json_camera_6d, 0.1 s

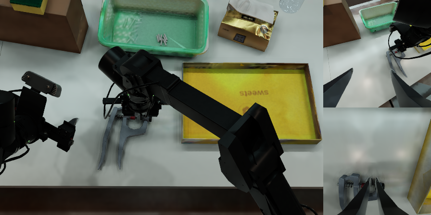R -48 10 899, -1 30 95, 100 2 0, 13. L -219 9 765, 32 -31 89, 88 44 -16, 85. Camera 850, 2 -39 -92
{"right": {"position": [-0.048, 0.010, 0.899], "rotation": [0.022, -0.954, 0.301, 1.000, 0.024, 0.004], "gripper": 0.013}, "left": {"position": [-0.219, 0.009, 0.765], "rotation": [0.344, -0.841, -0.417, 0.882, 0.442, -0.163], "gripper": 0.085}}

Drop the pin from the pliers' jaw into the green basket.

{"right": {"position": [-0.050, 0.012, 0.905], "rotation": [0.031, -0.953, 0.300, 0.999, 0.035, 0.007], "gripper": 0.010}, "left": {"position": [-0.219, 0.009, 0.765], "rotation": [0.345, -0.841, -0.417, 0.882, 0.442, -0.163], "gripper": 0.085}}
